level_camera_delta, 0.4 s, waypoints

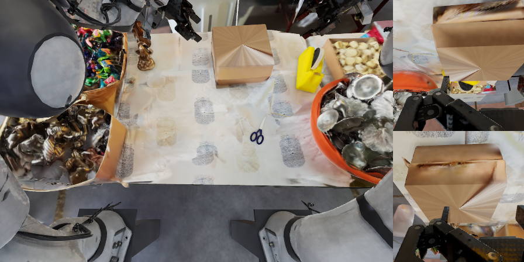R 383 467 614, -61 79 0, 3 3 -100, 87. L 14 470 602, 71 71 4, -3 -3 100, 88. Camera 701, 0 92 40, 100 -1 0

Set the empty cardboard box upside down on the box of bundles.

done
